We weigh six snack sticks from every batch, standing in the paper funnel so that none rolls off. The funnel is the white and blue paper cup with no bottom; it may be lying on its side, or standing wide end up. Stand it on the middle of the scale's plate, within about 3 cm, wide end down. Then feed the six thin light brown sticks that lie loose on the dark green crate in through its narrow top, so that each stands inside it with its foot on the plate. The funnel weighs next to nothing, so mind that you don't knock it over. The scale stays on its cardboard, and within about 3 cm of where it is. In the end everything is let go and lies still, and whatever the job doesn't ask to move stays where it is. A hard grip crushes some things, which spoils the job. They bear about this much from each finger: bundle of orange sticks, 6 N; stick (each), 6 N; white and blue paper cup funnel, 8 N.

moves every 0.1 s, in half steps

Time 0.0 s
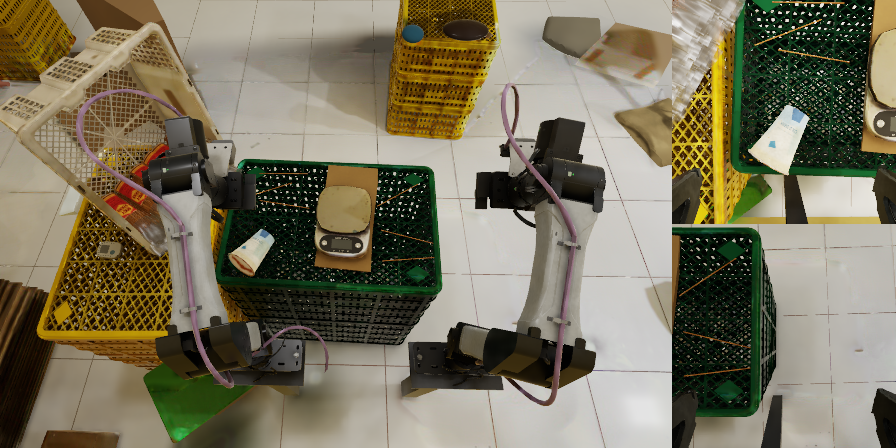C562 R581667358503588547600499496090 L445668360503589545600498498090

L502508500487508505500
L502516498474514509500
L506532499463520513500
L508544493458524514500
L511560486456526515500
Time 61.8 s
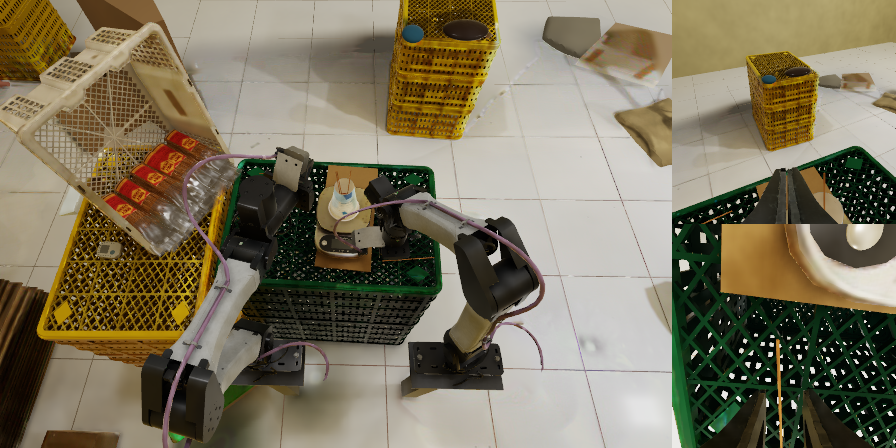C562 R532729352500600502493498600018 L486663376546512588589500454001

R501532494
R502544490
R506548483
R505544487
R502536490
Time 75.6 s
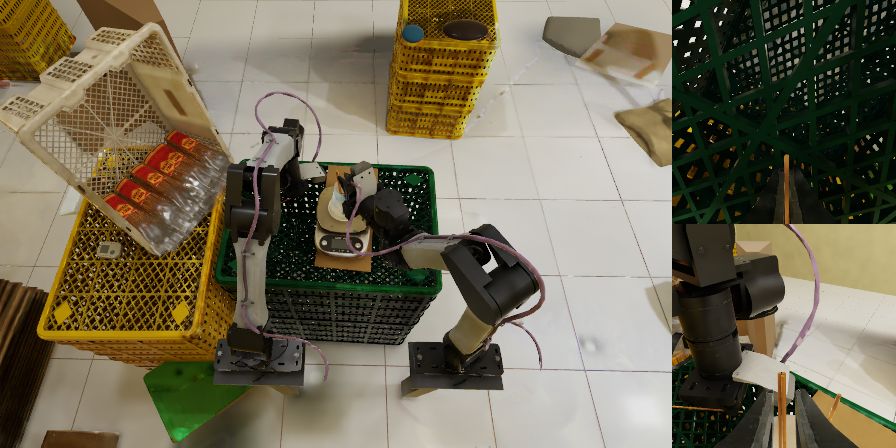C562 R501694389447513584584499554011 L468738402501600501546501411002

L498500502
L496500501
L496500501
L498500502
L495500503
L498500502
L498500502
L495500503
L496500501
hold
L498500502
L498500502
L495500503
L496500501
R509498486 L498470500
R518496473 L498440500
R517492475 L498442500
R517472475 L502414500509498494500
R517464475505500503500 L504390499517494487500
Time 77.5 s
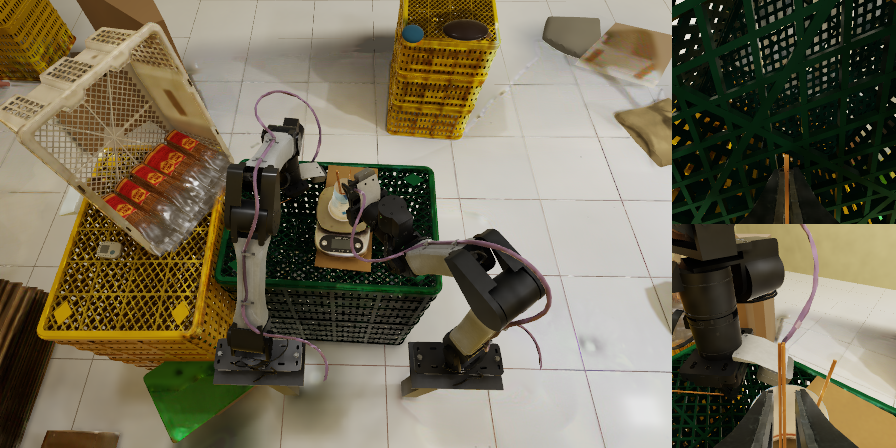C562 R504696385447515583584499554011 L468737401501600500546499411002

R518472471 L506376499522492484500
R529476467 L507364497531490478500
R539478461 L507370497534486472500
R553482462498504500500 L505380495539484467500
R560480466494504499500 L505382505544482464500
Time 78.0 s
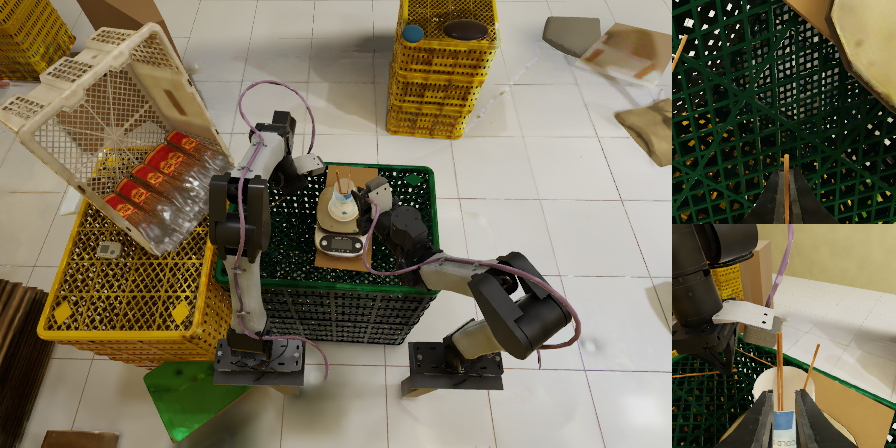C562 R511692377448513584585499553011 L471721396514598512552503415002

R564484477489510496500 L511380508549482463500
R564492479483512492500 L516376513551482462500
R559502480477512491500 L518374514551482462500
R565514481473514490500 L516372513551482460500
R569518484471516490500 L516372511551482460500
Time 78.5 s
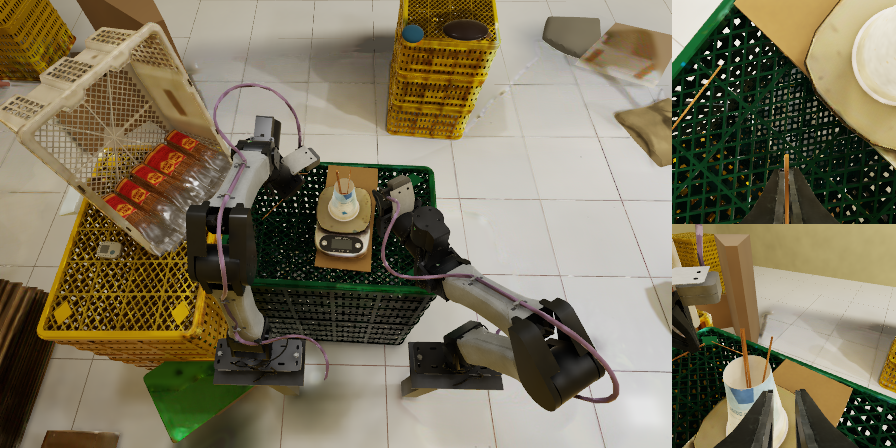C562 R523687374455519587589499546011 L474708392531589534563507423002

R569514484471516490500 L515372507553482460500
R568508486471516492500 L518372504553482460500
R568498488475516493500 L518370504553480460500
R566490489477516495500 L518368504555480460500
R564492489477514495500 L516368503555480460500
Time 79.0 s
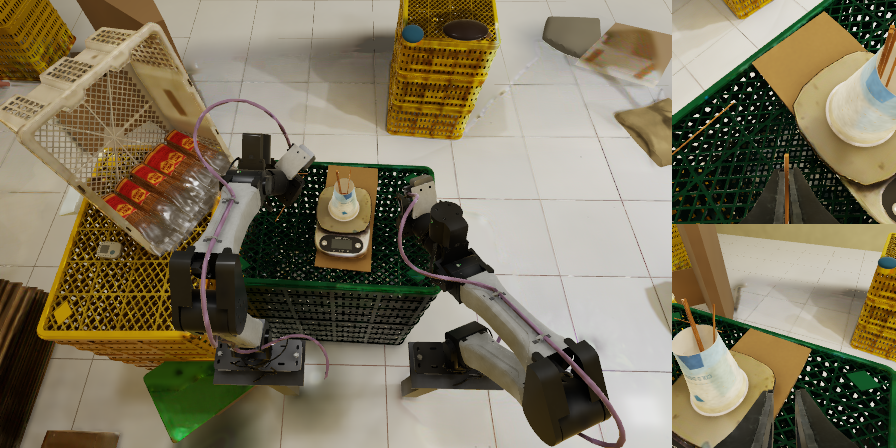C562 R535689372467532589594500535011 L477697387543573553572508431002

R560490488477514495500 L516368501555482460500
R558490487477512495500 L519366498557482461500
R554488487478512496500 L519366496557482461500
R552488486478512496500 L522364490557482461500
R546488485479512494500 L520362490557482461500
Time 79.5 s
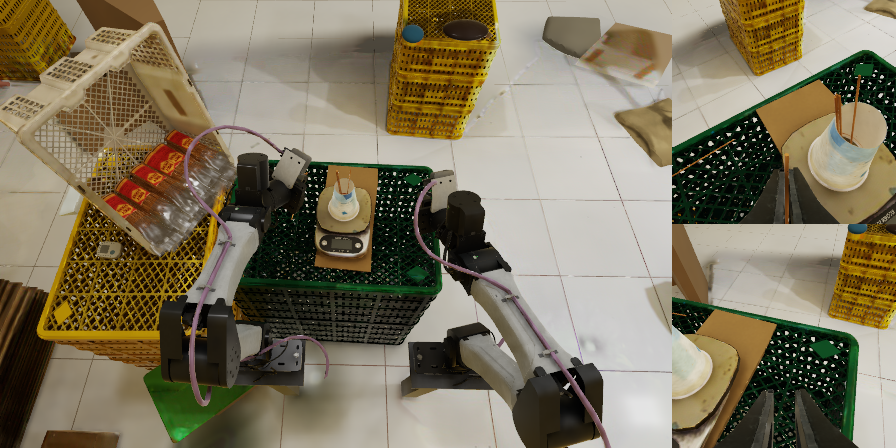C562 R548689372479545587597501523011 L481687382549550572581504442002

R540486486481510494500 L514364491557480463500
R527486487487506495500 L504380499549482471500
R523490488489506496500 L500388500543482478500
R519492490491504496500 L496394497538484483500
R518488492493504496500 L498400491534486485500
